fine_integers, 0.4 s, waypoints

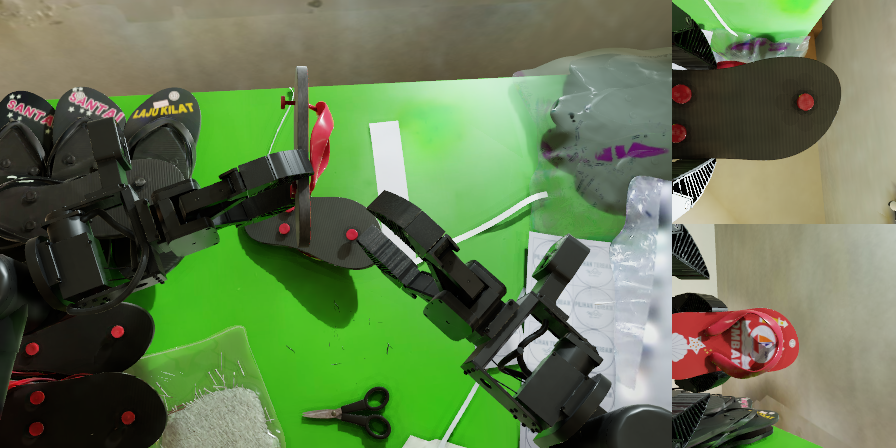R 347 -28 244, 75 66 3, -1 7 -100, 95. L 397 33 239, 30 -95 -5, -7 -8 99, 76. Camera 145 21 848, 31 -3 -95, -9 -100 0
34719,-2815,24373,-14122,6855,-6206,9537,39670,3286,23923,16235,1745,3103,7586

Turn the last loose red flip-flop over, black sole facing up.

32723,-7646,24203,-14162,6887,-6242,9462,38951,4020,23018,16484,85,3252,5456
